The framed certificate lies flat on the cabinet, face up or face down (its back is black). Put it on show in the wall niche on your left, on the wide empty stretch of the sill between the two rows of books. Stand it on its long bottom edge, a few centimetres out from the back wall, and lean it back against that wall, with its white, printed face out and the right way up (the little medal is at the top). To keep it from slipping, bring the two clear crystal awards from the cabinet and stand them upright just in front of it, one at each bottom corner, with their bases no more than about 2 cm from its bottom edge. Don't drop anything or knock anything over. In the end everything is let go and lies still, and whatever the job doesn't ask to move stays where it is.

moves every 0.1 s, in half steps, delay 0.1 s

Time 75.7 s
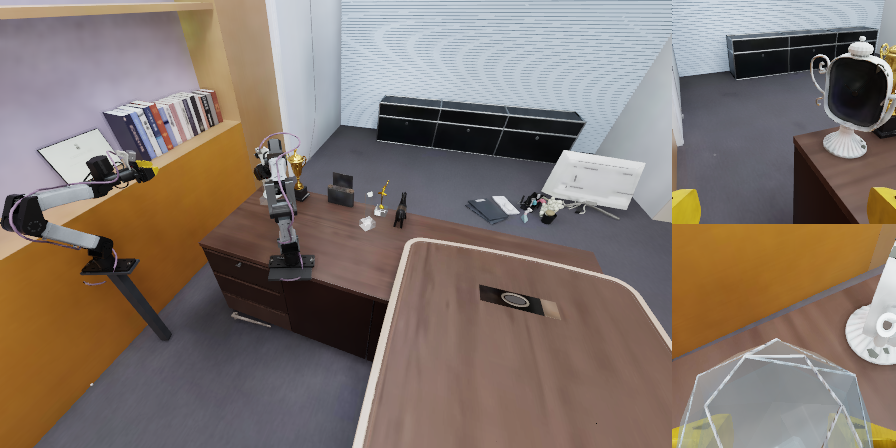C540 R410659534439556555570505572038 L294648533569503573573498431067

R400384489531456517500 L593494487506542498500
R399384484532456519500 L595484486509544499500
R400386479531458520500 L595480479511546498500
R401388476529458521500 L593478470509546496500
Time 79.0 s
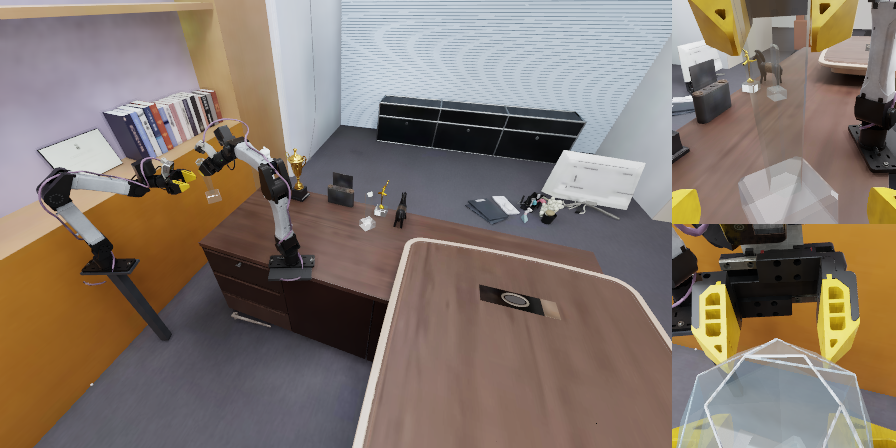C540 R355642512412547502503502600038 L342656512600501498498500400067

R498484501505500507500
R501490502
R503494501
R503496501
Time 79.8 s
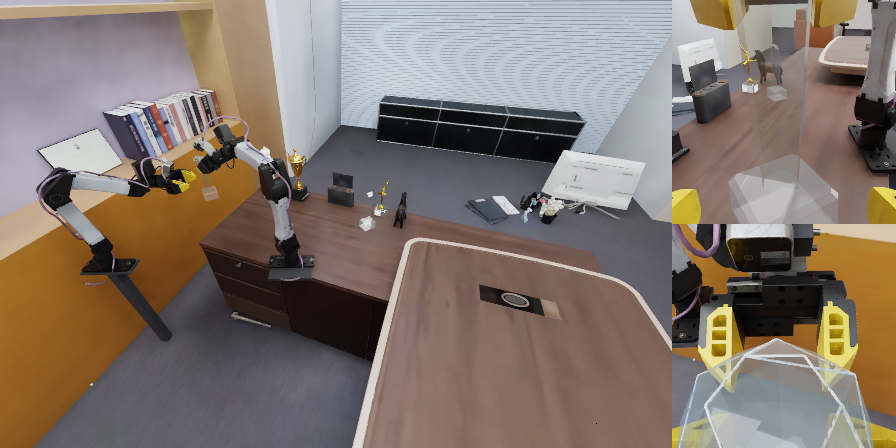C540 R353639512410543501501500600038 L342656512600501498498500400067

hold
R501506502
R499508503
R499510503
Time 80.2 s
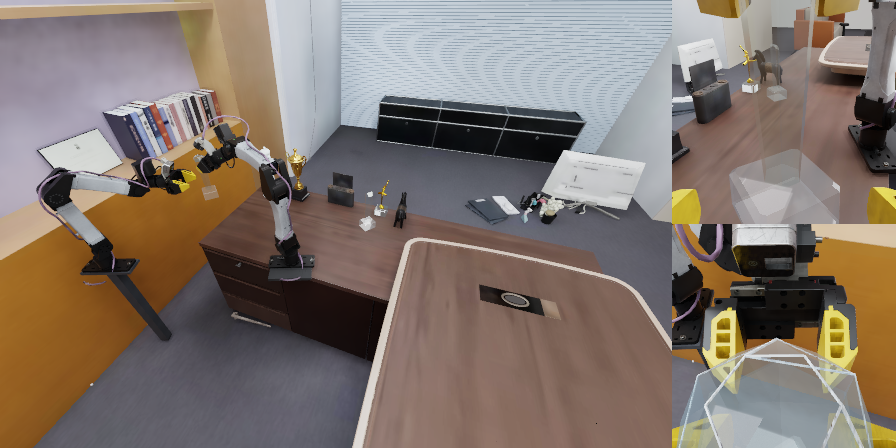C540 R354638512409542502501499600038 L342656512600501498498500400067

R499508503
R499508503
R499504503
R499504503
R499504503 L520496501
R499504503 L542492501
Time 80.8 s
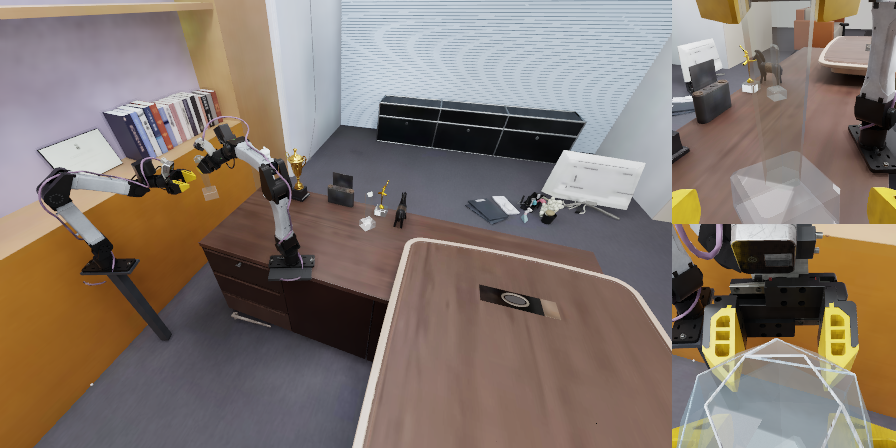C540 R354639512410543501501499600038 L342656512600501498498500400067

R499504503 L558490499
R499504503 L557494502
L536500507
L530502508
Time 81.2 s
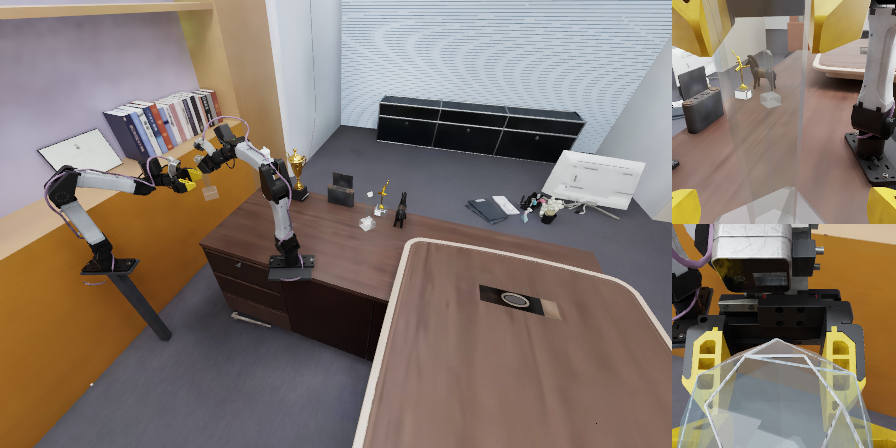C540 R354639512410543502502499600038 L350654511600500496496500400067

L527502508
L531500506
L522502504
L518504505
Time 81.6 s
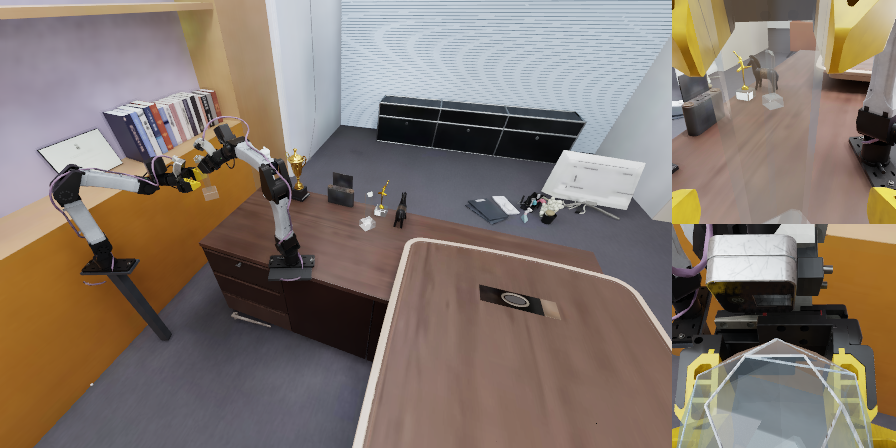C540 R354639512410543502502499600038 L355653511600500497497500400067

L517504503
L518502502
L518502502
L519502504
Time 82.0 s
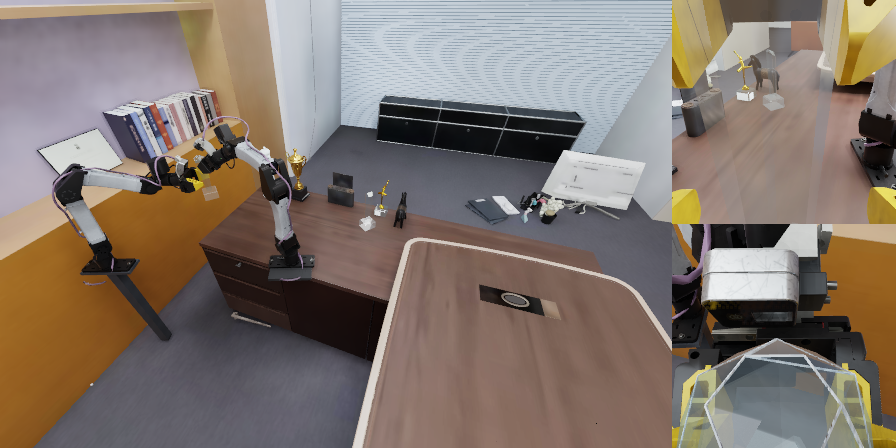C540 R354639512410543502502499600038 L358653511600501497497500400067

L517504503
L511504502500498500494
L504504502500498500494
L502502503502498499488
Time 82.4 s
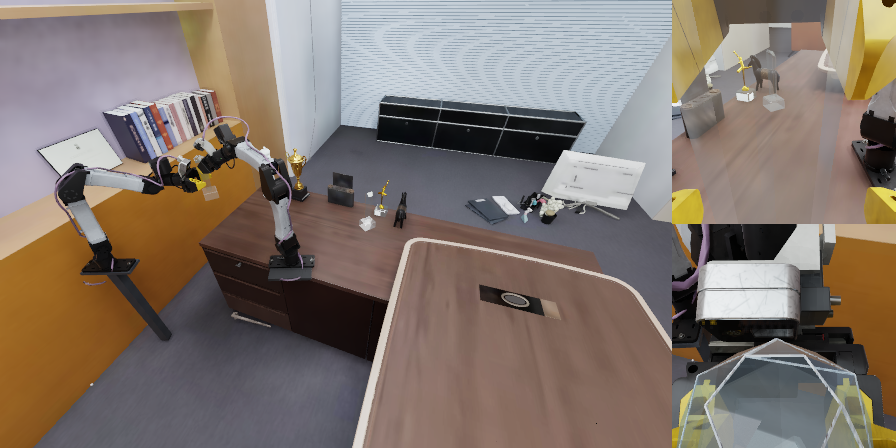C540 R354639512410543502502499600038 L360654511600501497497499400064

L501502502502498499488
L501502502502498499488
L501500502502498499488
L500500500502500499488
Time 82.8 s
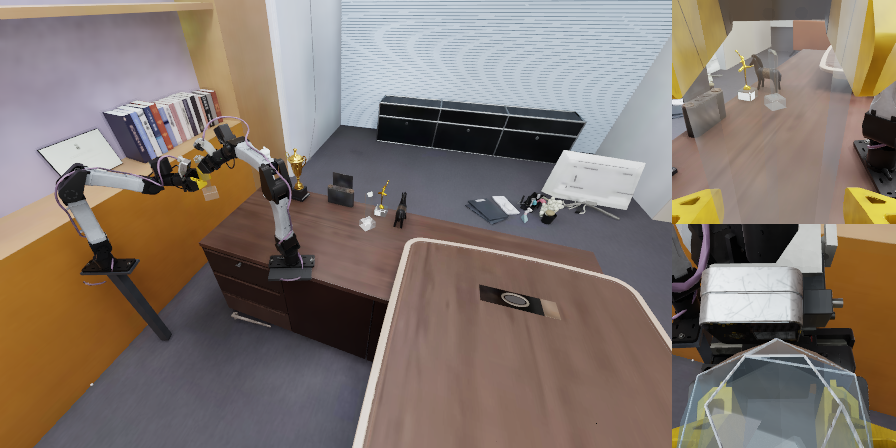C540 R354639512410543502502499600038 L360654512600501498498499400046

L500500500502500499488
L500500500502500499488
L499500498500500500488
L499500496500502500488
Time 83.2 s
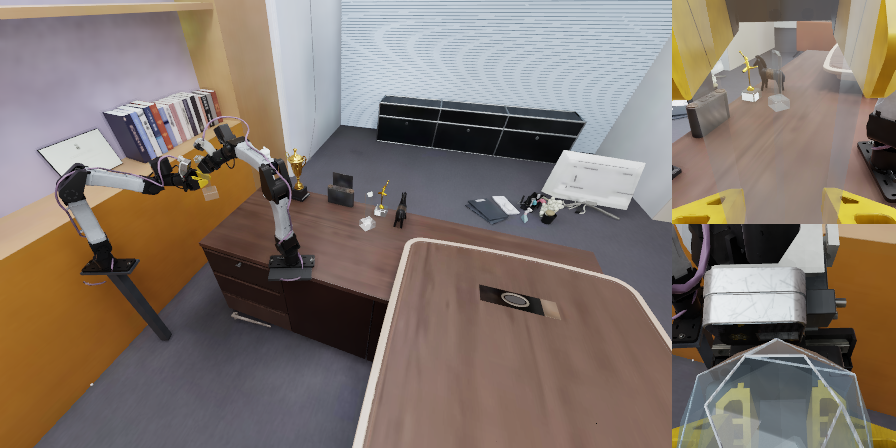C540 R354639512410543502502499600038 L360654512600501499499500400031

L499500496500502500494
L501500497500502500494
L501500497500502500494
L501500497500502500504
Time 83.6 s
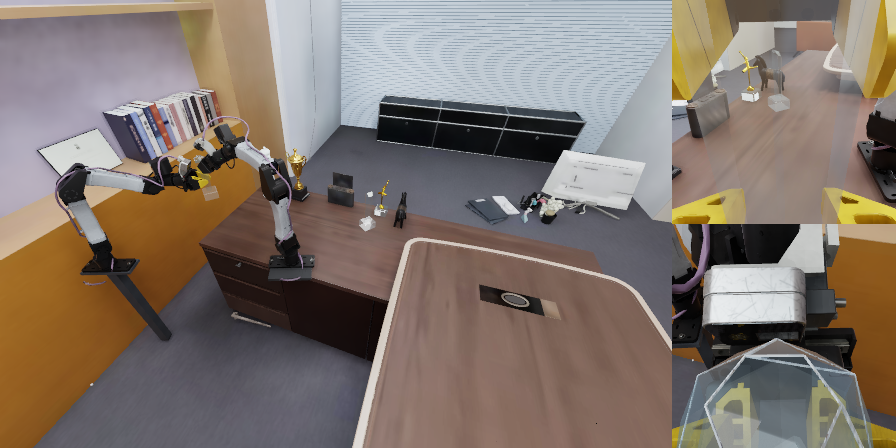C540 R354639512410543502502499600038 L360654512600501499499500400031

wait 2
R500500500502500499540
R500500500502500499540
R503510498497500495523 L498490497
R510530493489502488500 L495452496513500487500
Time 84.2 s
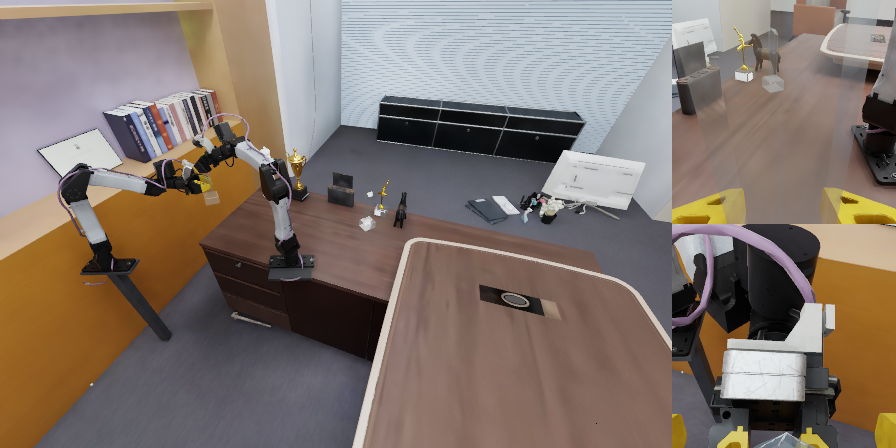C540 R353635513407537504501494600077 L361662512600508498499492400031

R510538493487502485500 L495422496520500479500
R510538493488502486500 L495418496521500478500
R510536493488502486500 L495422496520500479500
R508534494489502488500 L495426496518500480500
